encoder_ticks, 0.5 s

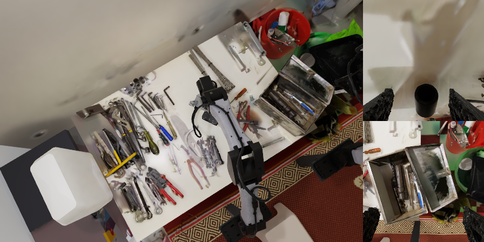R joints -13 78 98 -85 -6 -12, 274 -272 306, 44 1 -90, 0 -100 -1, 94. L joints -14 138 113 -69 14 -44, 428 85 18, -11 -21 -97, 50 -86 13, 61. Camera 316 335 1032, 16 -10 -98, -53 -85 0
1899,2930,3162,1083,1978,1914,94,1888,3617,3337,1268,2202,1553,61

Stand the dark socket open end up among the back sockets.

1899,2930,3162,1083,1978,1914,94,1889,3615,3330,1271,2203,1552,0
